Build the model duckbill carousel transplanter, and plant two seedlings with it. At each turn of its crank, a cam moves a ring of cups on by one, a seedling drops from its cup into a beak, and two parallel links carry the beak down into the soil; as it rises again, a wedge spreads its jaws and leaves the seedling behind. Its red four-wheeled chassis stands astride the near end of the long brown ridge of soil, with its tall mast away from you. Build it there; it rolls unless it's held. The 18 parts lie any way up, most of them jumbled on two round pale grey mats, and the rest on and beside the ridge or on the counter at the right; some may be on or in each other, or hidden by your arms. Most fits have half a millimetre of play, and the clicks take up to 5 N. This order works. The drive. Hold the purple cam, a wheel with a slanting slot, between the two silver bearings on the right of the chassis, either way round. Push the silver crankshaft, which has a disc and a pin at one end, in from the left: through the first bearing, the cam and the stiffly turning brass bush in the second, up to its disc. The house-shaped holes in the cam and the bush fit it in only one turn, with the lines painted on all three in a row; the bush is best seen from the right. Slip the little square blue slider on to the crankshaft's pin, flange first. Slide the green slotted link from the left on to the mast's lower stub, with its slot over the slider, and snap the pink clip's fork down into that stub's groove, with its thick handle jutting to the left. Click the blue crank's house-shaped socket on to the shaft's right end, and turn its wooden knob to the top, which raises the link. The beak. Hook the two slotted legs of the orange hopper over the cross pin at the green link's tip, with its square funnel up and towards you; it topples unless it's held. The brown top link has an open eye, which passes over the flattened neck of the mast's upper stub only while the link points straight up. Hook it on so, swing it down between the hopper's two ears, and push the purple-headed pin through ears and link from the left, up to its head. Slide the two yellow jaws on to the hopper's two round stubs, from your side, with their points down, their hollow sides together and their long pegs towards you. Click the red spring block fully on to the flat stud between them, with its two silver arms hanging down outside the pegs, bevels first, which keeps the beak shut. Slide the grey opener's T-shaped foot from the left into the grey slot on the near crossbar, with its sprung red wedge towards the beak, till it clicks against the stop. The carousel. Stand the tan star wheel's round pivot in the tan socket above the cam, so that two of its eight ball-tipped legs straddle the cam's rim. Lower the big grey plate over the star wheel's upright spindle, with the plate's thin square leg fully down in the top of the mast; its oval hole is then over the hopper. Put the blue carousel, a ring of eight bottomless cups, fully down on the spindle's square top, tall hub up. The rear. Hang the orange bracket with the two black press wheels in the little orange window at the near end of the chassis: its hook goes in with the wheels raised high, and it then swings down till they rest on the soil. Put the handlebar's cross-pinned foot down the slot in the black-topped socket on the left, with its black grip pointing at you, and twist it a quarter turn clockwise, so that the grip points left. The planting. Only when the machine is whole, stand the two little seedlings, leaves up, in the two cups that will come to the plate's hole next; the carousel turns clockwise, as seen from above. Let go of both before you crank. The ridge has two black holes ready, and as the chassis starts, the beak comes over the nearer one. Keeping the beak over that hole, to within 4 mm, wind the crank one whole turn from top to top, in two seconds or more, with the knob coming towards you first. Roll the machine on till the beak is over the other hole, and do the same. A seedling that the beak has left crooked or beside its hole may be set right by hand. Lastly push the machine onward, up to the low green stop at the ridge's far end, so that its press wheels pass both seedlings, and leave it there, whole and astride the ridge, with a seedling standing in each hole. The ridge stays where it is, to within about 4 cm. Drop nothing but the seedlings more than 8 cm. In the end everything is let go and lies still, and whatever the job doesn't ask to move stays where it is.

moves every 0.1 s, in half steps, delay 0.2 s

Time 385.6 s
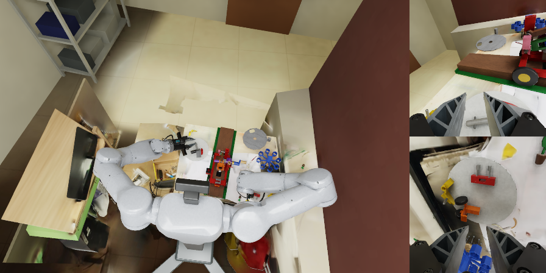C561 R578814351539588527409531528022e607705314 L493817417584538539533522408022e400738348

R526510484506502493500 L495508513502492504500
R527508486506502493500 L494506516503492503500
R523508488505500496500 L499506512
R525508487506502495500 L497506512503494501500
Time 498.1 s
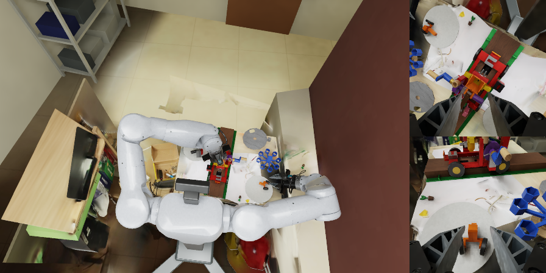C561 R595817357429564529537499593032e611714303 L524780372525597502410524463033e437689363

R512520484 L501492502498494496500
R505510491 L500486500497486493500
R501504497 L498480501495478489500
Re503506483 L496482502495478489500
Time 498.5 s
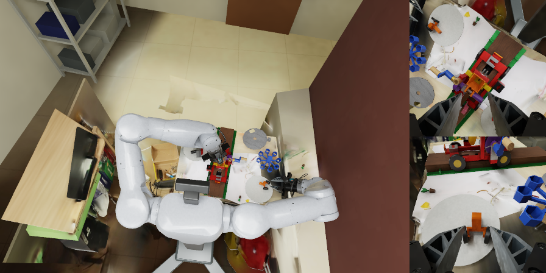C561 R598821355429564530539499592032e611717303 L524778372528596502414526456033e434690363

Re504508480 L498484501496480491500
L498484501496482491500
R503502497 L498482501496484491500
L498486501496486491500
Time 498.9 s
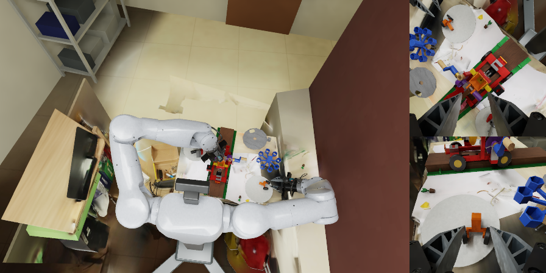C561 R598821355429564530538499592032e611718301 L523775373534594504424530443033e429691362

L500488500497486493500
L497488499498486495500
L500488500498490495500
Re502504484 L500490500498490495500
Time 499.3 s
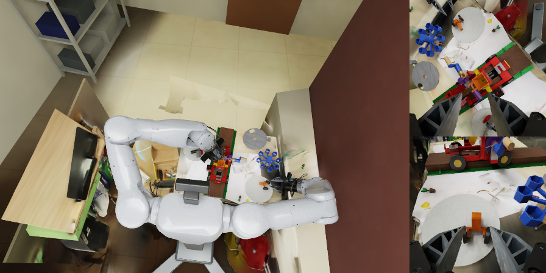C561 R598821355429564530538499592032e611719301 L523773373538592506432532434033e424692361

Re503506483 L500490500498490495500
L499490498498492495500
L500494500500494496500
L500494500498494496500
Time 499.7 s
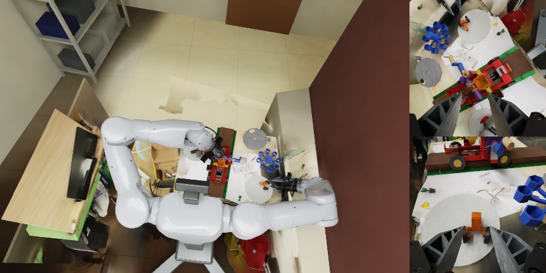C561 R598821355429564530538500592032e612719300 L522771373541591507439533428033e422693361

L499494498498494496500
L501492502498494496500
L500494500498494496500
L501492502498494496500
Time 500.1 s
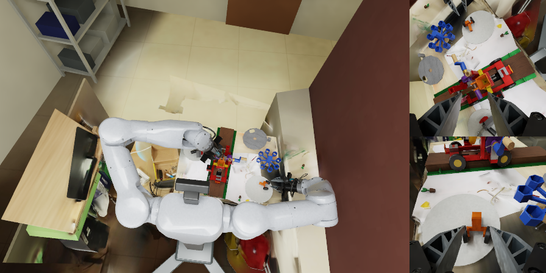C561 R598821355429564530539499592032e612719299 L522770373543590508443534425033e420694360

L499494498498494496500
L500492500498492496500
Re501504488 L499494498498494496500
Re501504488 L500492500498494496500
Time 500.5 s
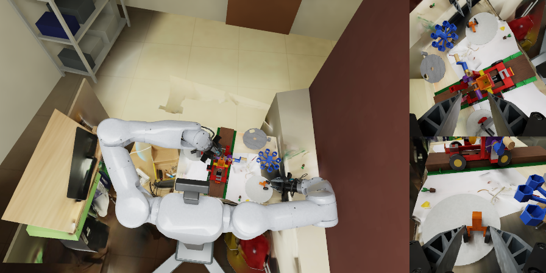C561 R598821355429564530538500592032e612720299 L522768373545589509447534422033e418695360

L500494500499494498500
L501494502
R499498503
hold
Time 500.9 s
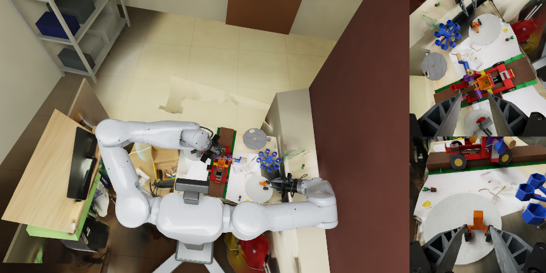C561 R598821354429564530539500592032e612720298 L521767374546588510451535420033e417695360

hold
hold
hold
hold
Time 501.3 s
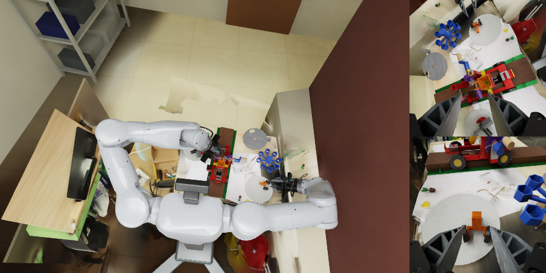C561 R598821355429564530539499592032e612720298 L522767374546588510451535420033e417695360

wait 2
R493504503
R487510506
R484512507
R485510505
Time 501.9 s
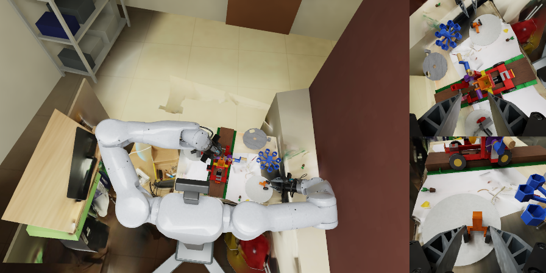C561 R598821355429564530539500592032e612720298 L522767374546588510451535420033e417695360

R486510502
R490508502
R490508502
R490508502
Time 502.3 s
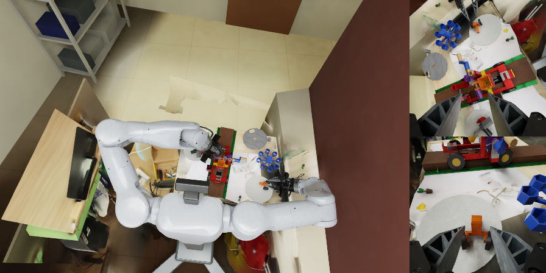C561 R595823356429564530539499592032e612721299 L522767374546588510451535420033e417695360

R490508502e500504496
R492508501
R492506501
R494506501
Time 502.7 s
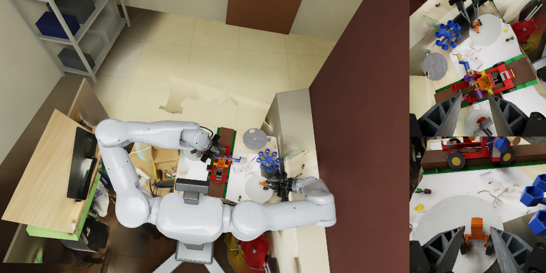C561 R593824357429564530538499592032e611722300 L522767374546588510451535420033e417695360

R495504502
R493504503
R493504503
R493504503
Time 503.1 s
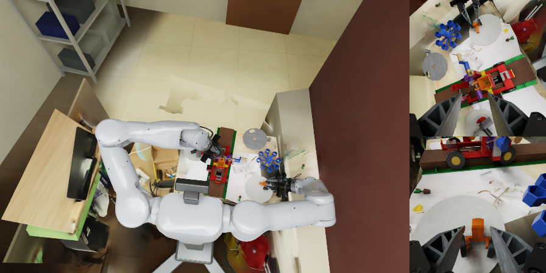C561 R592825357429564530539500592032e611722300 L522767374546588510451535420033e417695360

R496504502
R496504502
R495504504
R495504504
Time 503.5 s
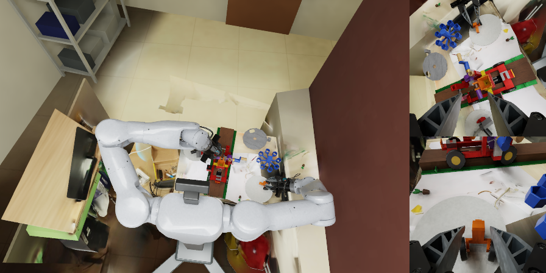C561 R591826357429564530539500592032e611722301 L522767374546588510451535420033e417695360

R495504504
R495504504
R495502504
R495502504e501502493
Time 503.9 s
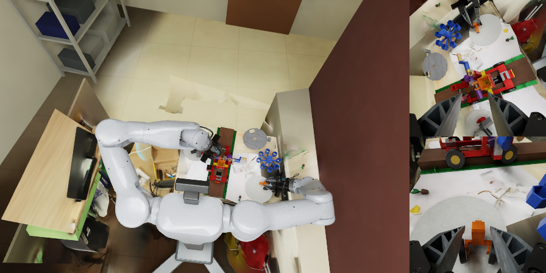C561 R591827357429564530539500592032e611723301 L522767374546588510451535420033e417695360

R497502503e501504493
hold
R500502496
R500500500499500498469
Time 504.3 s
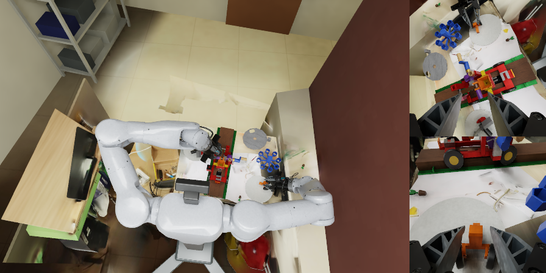C561 R590827358429564530538499592032e611724301 L522767374546588510451535420033e417695360

R500500500499500498469
R500498504502502499482
R501500502500500500486
R500500500500500500486
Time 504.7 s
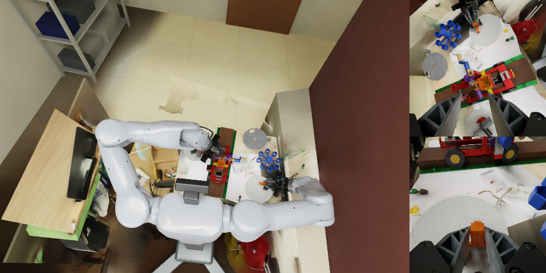C561 R590828358430565530539500592015e611723301 L522767374546588510451535420033e417695360

R500500500500500500486
hold
hold
hold
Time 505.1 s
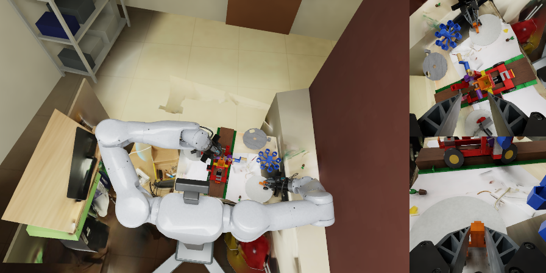C561 R590828358430565530539500592015e611723300 L522767374546588510451535420033e417696360

hold
R500488500 L502506499497496499500
R498476501 L504510500495494498500
R499468503502500499490 L505514502495494498500
R500466504 L507514506495494498500
R500476504 L506510504
R492480506509498496490 L508516503495494498500
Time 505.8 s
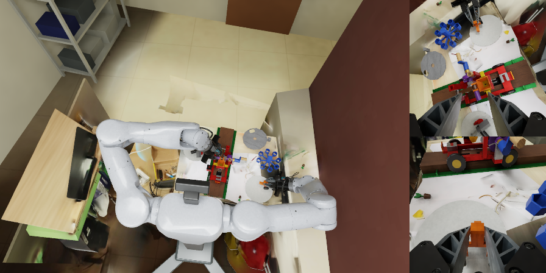C561 R589823357430565529538500592015e612721296 L522769374546588509455533417033e417697360

R483480506516496491490 L512522501492490497500e511506506
R480476509518496492490 L512528501488488499500e514508507
R479476507516496493490 L508526503491490500500
R479480507516496493490 L511528504490490498500
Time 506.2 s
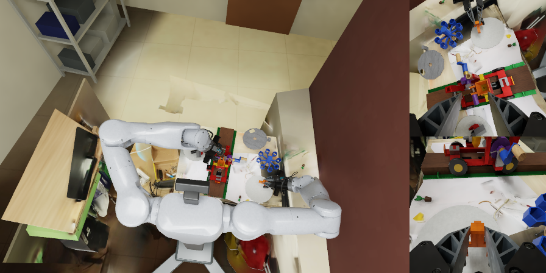C561 R587820358432566532536492593015e613720290 L524772374548588507460529413033e418700361

R477480508516496493490 L512530501488488497500
R479482507516496493490 L512530503488488497500
R480482509516496493490 L512526501490490498500
R479484507516496493490 L507516501496494500500e510496502
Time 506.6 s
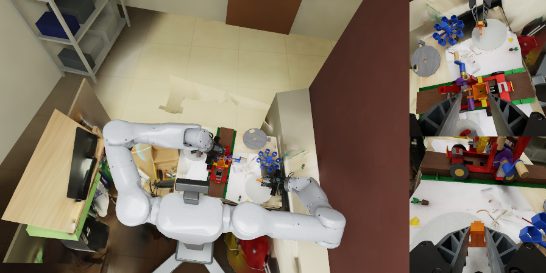C561 R583817358434566536531480593015e613719282 L526778374548587504468523408033e420703363

R476482506518494492490 L503506501e507484501
R476482506518494492490 L500500504
R481484506515496493490
R481484506515496493490
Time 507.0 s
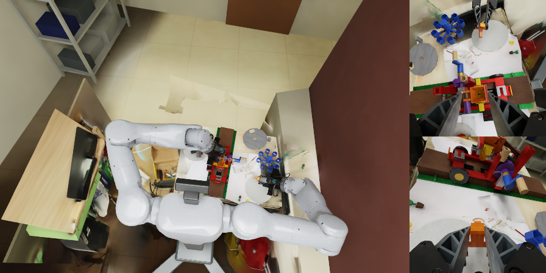C561 R578814359437566541525467591015e612719277 L527780374549587503471520406033e421704363

R479482507517494490490
R475482507519494489490
R481484506515496493490
R480484505515496493490 Le504484498
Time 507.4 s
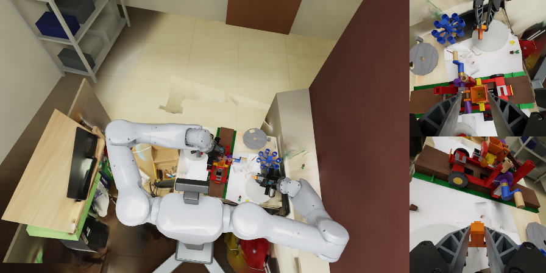C561 R574811360439565546518455587015e611719272 L527780374549587503471520406033e421704363

R479484507517496490490 Le504482498
R474482505518494492490
R480484505515496493490
R480484505515496493490
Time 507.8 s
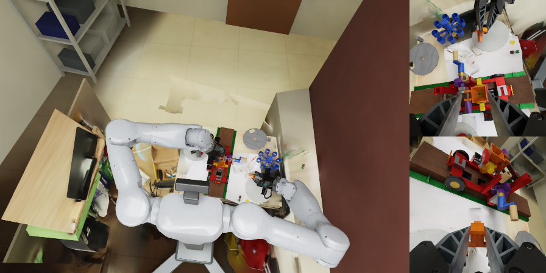C561 R570808361441563551512444582015e610719268 L527780375549587504471520406033e422702363

R478484505518494492490
R476484506517494490490
R479488503512496492490
R477484504515496493490
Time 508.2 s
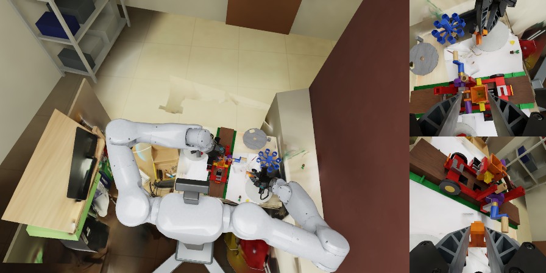C561 R565805362443560556505434575015e609719265 L527780375549587503471520406033e422702363

R478484505518494492490 Le504486498
R476484504518494492490 Le504486498
R479488503513496494490
R479486503515496493490
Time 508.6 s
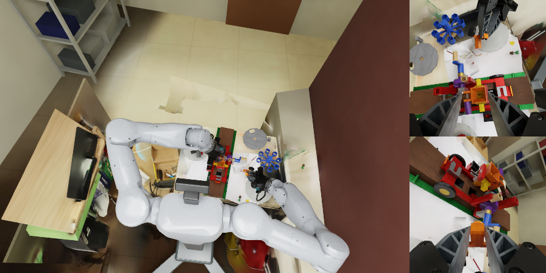C561 R561802363444557560497426567015e608720262 L527780374549587503471520406033e422701363

R478484505517494490490
R473484503517494490490
R479486503515496493490
R479486503513496494490
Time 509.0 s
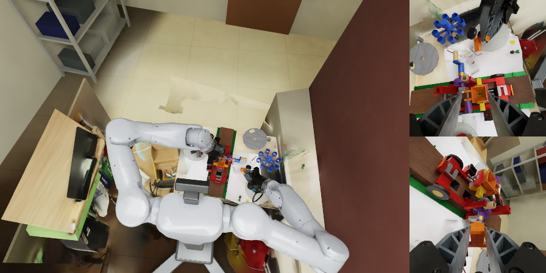C561 R557800364445554564489419558015e608720261 L527780375549587504471520406033e422700363

R478486505516494491490
R473482503518492492490
R477486504515494493490
R479488503514496492490
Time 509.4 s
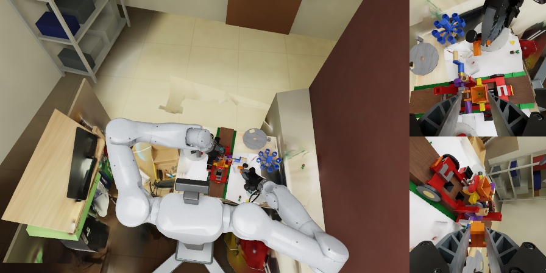C561 R552797364446550568482414548015e608720260 L527780375549587503471520406033e422700363

R476484504516494491490
R470482502516492493490
R477488504515494493490
R477488502515494493490
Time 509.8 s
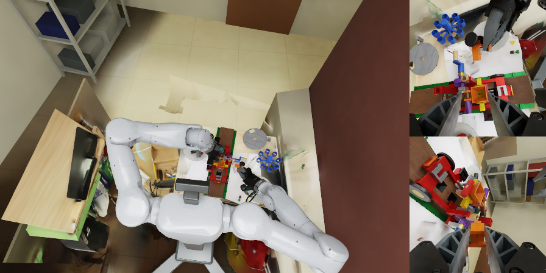C561 R548794365446545571475411538015e608720260 L527780375549587503471520406033e422700363

R475486503516494491490
R473484503516494491490 Le502490499
R475486503515494493490 Le502488499
R478488501513494494490
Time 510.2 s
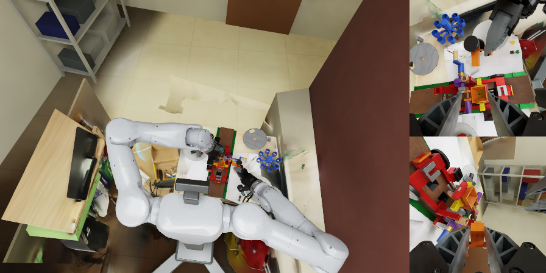C561 R544791366446541574468409527015e608720262 L527780375549587503471520406033e422700363

R480490500511494495490
R481490502511494495490
R483492501509496496490
R483492501509496496490
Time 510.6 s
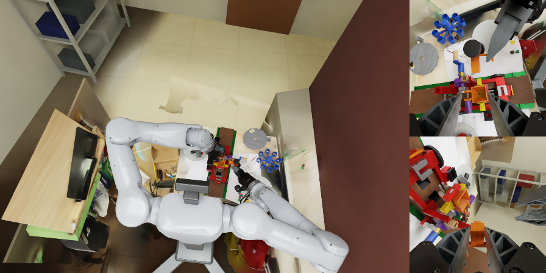C561 R540789367445536575463409517015e609720263 L527780375549587504471520406033e423699363

R485492500509496496490
R487492501505496498490
R489494500505498498490
R489494500507498497490
